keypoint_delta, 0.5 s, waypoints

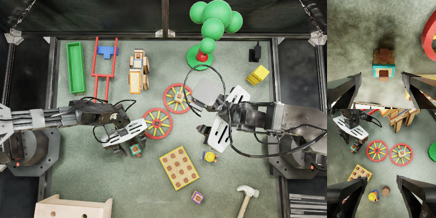R 103 592 60, -41 91 10, 50 13 86, 48. L -106 819 -24, 20 86 -46, 91 1 42, 56. Camera 861, 0 99 15, 100 0 0

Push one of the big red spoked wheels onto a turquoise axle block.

R500500500498500496502501503 L500526500504499503496499498
